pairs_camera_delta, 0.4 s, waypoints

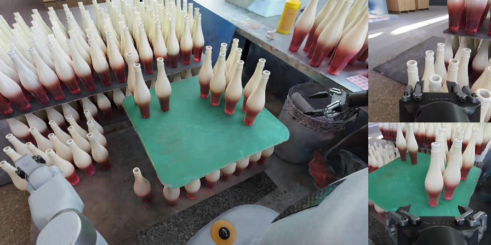R 451 -64 737, -69 7 72, 54 -62 57, 102. L -662 166 837, -74 -9 67, 57 -60 56, 50. Camera 705, 0 -68 -74

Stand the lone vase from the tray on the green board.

L: position x=+2 y=+0 z=+3 rotation rx=-0.2 ry=+0.2 rz=-0.2 grip=+10
